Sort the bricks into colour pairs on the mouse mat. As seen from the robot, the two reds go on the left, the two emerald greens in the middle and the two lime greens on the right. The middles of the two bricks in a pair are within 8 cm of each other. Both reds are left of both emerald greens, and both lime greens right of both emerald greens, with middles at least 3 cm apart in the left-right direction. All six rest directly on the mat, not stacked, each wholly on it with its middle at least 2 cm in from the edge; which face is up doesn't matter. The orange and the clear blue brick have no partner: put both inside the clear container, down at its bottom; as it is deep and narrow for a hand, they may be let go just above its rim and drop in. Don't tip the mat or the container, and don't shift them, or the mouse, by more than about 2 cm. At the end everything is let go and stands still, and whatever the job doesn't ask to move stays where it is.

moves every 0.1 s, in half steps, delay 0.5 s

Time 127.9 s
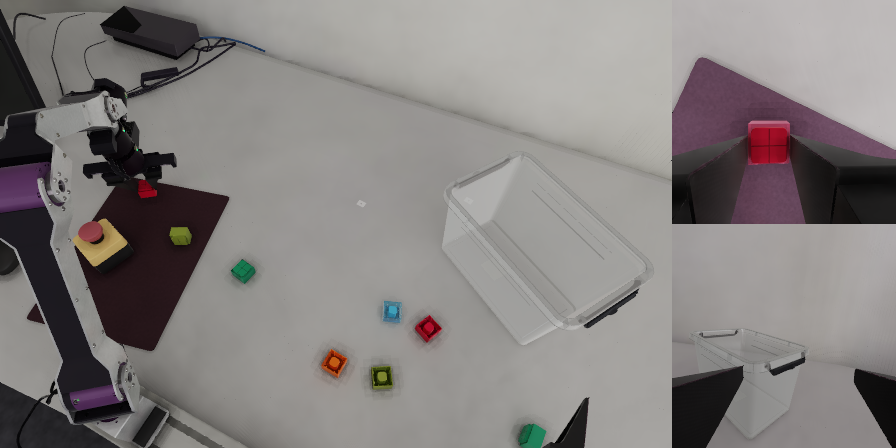C558 R581629268544501590589488457089 L400678387495598517598501520031

L496506497499500498523
L496504497499500498520
L496504497
L496504497
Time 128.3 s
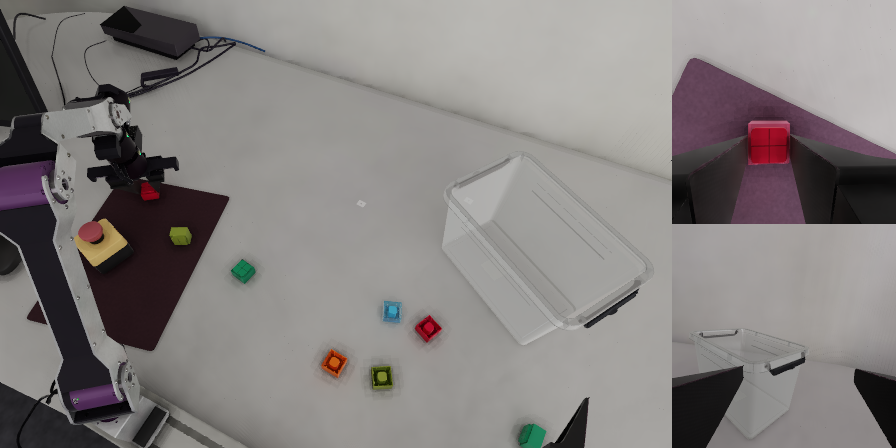C558 R581629268544501590589488457089 L400681388495598518598501520031

hold
hold
hold
hold
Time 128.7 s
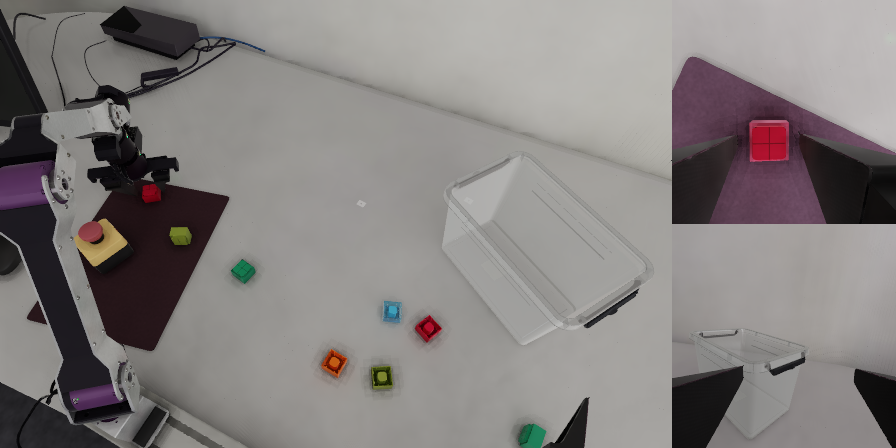C558 R581629268544501590589488457089 L400681388496598518598501520052

L502484499
L501468497
L505440496
L508414498505502502500
L540416487505508502500
L568430471505514502500
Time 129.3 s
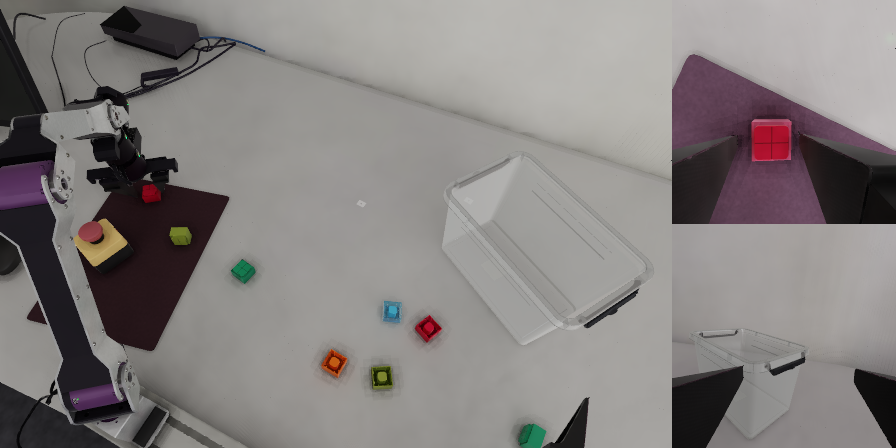C558 R581629268544501590589488457089 L399681387496598517598500520052

L607458450503522501500
L623478434503526501500
L633490427503530501500
L633492427503530501500
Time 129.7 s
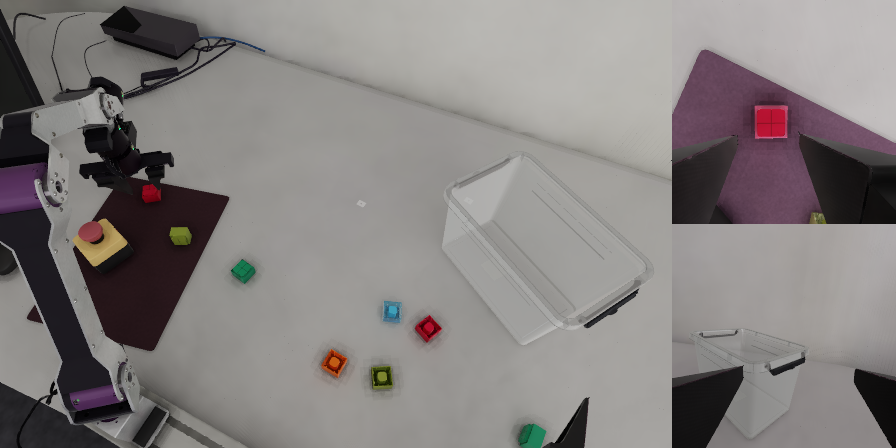C558 R581629268544501590589488457089 L401673384497599515598500519052

L632492427501532502500
L632492427501534502500
L632492429502536499500
L632494429502538499500
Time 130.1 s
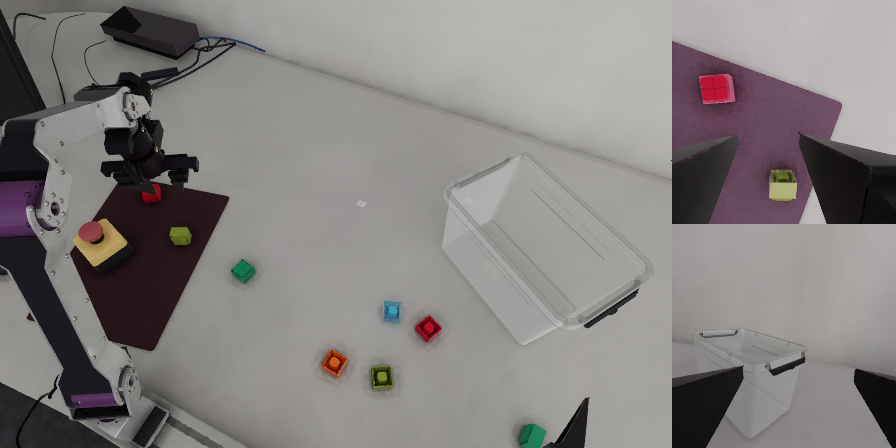C558 R581629268544501590589488457089 L419667375499599517600500505052

L632494427502538499500
L632494427503538501500
L632496427504540500500
L632496427502540499500
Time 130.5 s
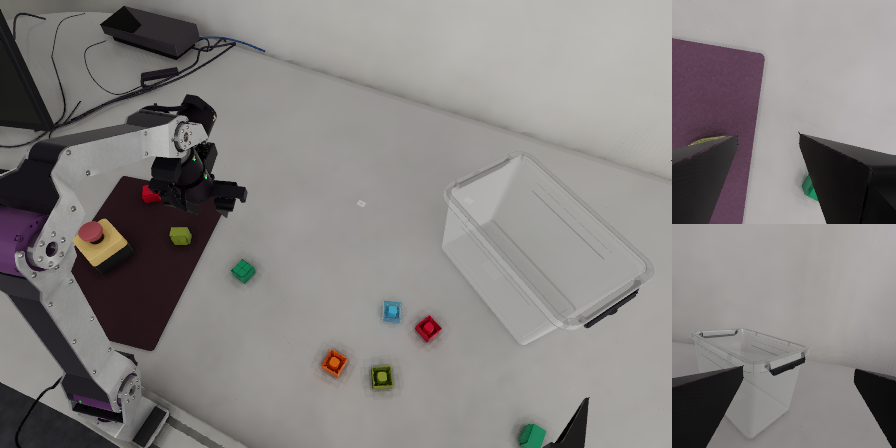C558 R581629268544501590589488457089 L444667362502599516599500485052

L632496429502538499500
L632498429502536499500
L633500427501536502500
L633500427501536502500
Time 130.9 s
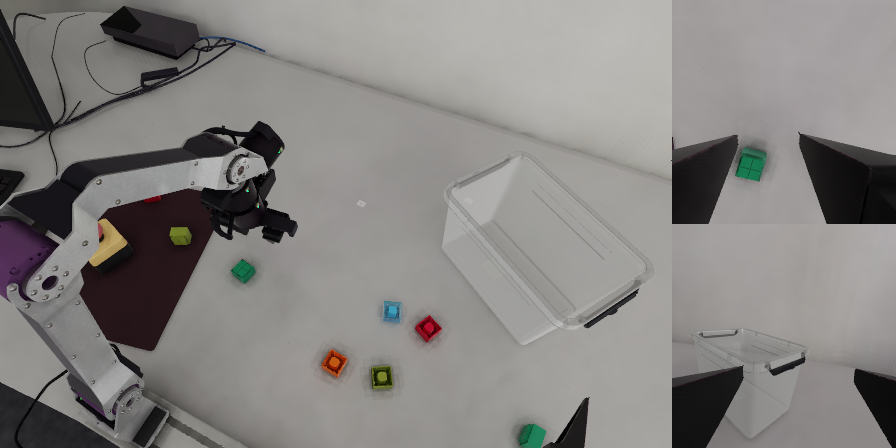C558 R581629268544501590589488457089 L471667347507599515591500459052

L634500428502534499500
L634500428502532499500
L628500429500528500500
L626502430500526500500
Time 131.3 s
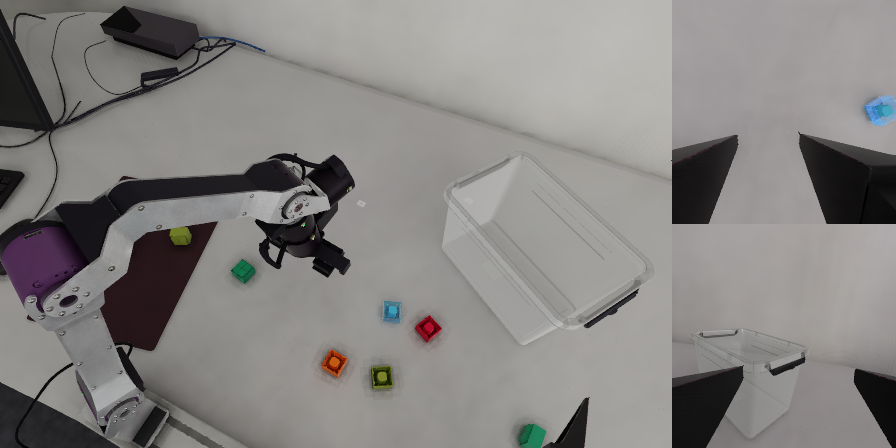C558 R581629268544501590589488457089 L492666335511598514581500442052

L607502441500520500500
L589502450502516499500
L561502466502510499500
L542502477
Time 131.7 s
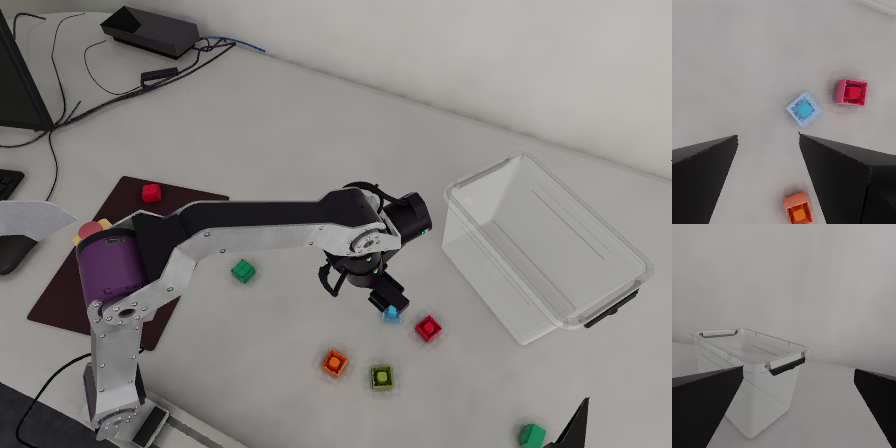C558 R581629268544501590589488457089 L516666322513598512567500426052

L522500490
L511498495
L505496496
L503496496
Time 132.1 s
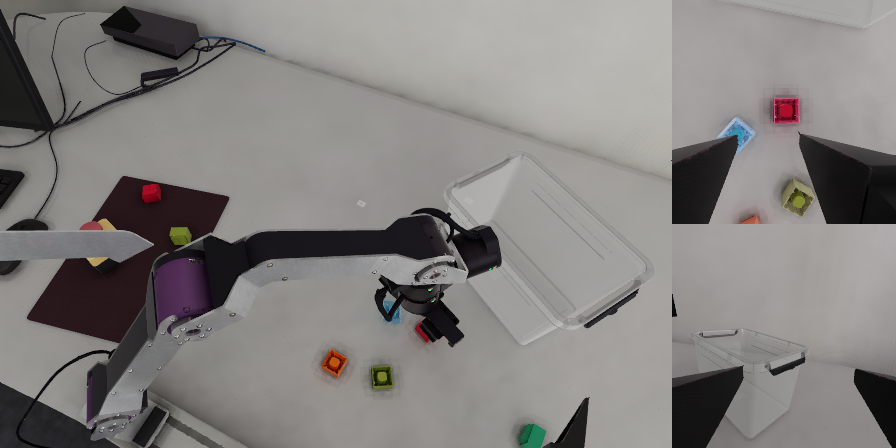C558 R581629268544501590589488457089 L534666312515598510557500418052

L503496496
L503496496
hold
hold
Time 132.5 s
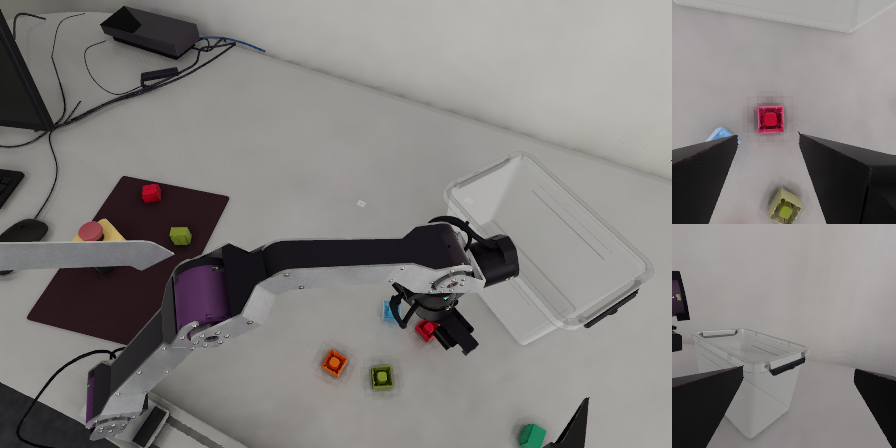C558 R581629268544501590589488457089 L537667310515598510556500417052

hold
hold
L502520504
L505540506500498500500
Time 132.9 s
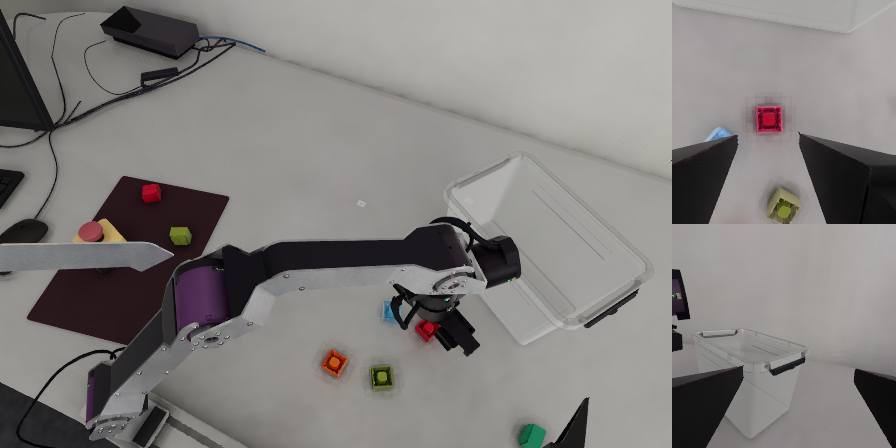C558 R581629268544501590589488457089 L538666310515598510556500417052

L509562509499496503500
L504580509498494505500
L502572508
L498558505
L498536505
L499524507
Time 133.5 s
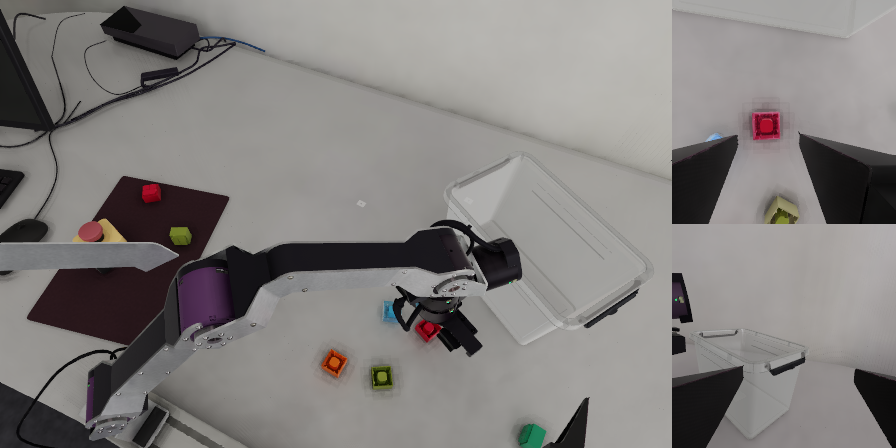C558 R581629268544501590589488457089 L540671310516598511557499418052

L498512505500498500460
L495506504500498500460
L495500504500498500460
L495498504500500500469
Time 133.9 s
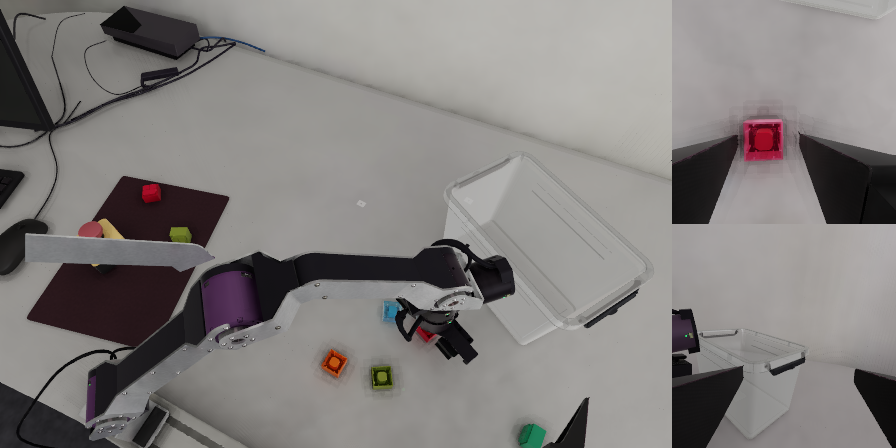C558 R581629268544501590589488457089 L541681311514598510558500418052

L495480503500500500469
L495462503500500500469
L495440503
L499426503
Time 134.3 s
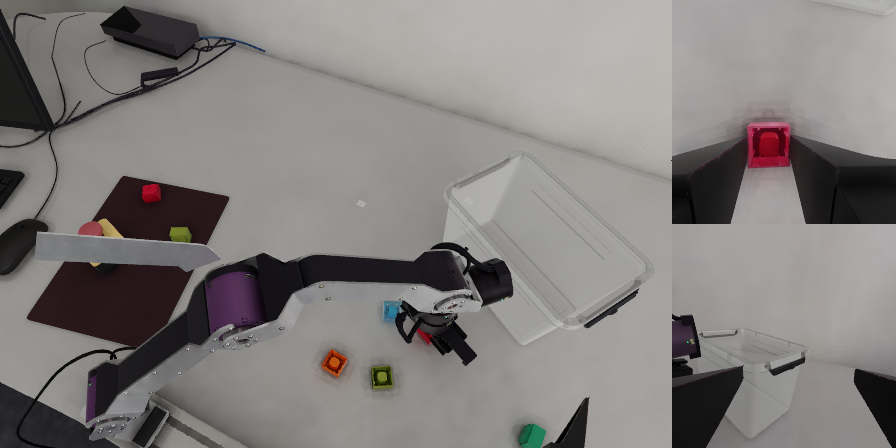C558 R581629268544501590589488457089 L541682311514598510558500419031

L502434504
L504450503
L502474504
L502488504
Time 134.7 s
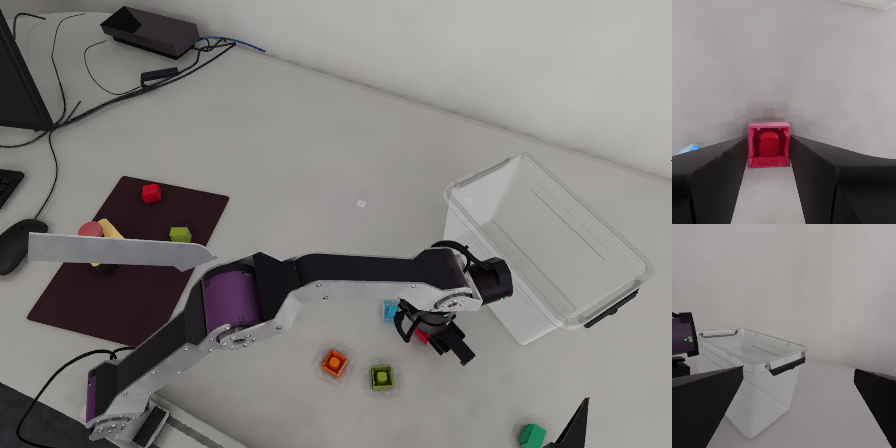C558 R581629268544501590589488457089 L539680310512599510558501419031

L499496503
L499496503
L499498503
L500496504
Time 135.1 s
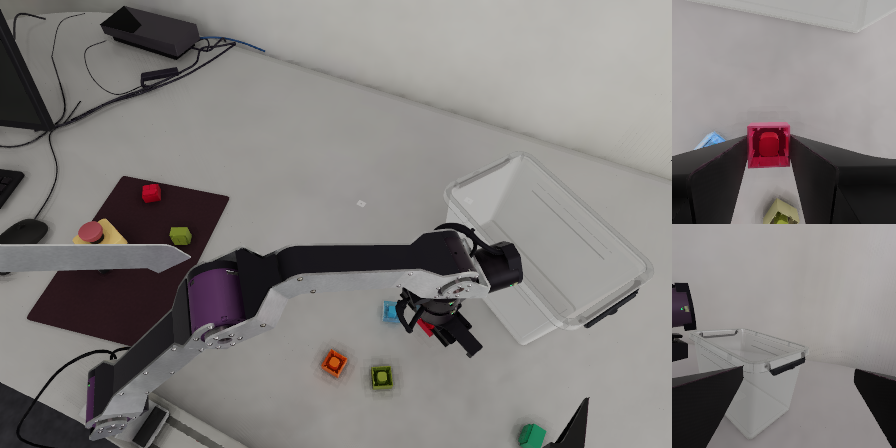C558 R581629268544501590589488457089 L539670310514599510558500419031

L499496503
hold
hold
hold
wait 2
